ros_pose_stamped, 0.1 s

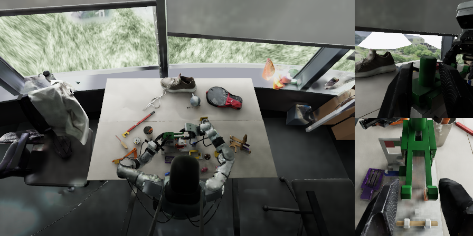R 318 17 141, -12 85 -51, 99 14 0, 41. L 296 115 166, 76 -58 30, -61 -79 0, 27. Camera -92 37 1154, 46 1 -89, 7 -100 2
right_pose: {position: {x: 0.3182, y: 0.0174, z: 0.1408}, orientation: {x: -0.571, y: -0.657, z: -0.322, w: 0.373}}
right_gripper: {position: 0.0408}
left_pose: {position: {x: 0.2956, y: 0.1151, z: 0.1661}, orientation: {x: 0.558, y: -0.191, z: 0.765, w: 0.258}}
left_gripper: {position: 0.0265}

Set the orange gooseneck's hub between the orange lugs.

right_pose: {position: {x: 0.3214, y: -0.0061, z: 0.1555}, orientation: {x: -0.574, y: -0.654, z: -0.324, w: 0.371}}
right_gripper: {position: 0.0403}
left_pose: {position: {x: 0.2724, y: 0.1222, z: 0.1621}, orientation: {x: 0.543, y: -0.217, z: 0.768, w: 0.262}}
left_gripper: {position: 0.0269}
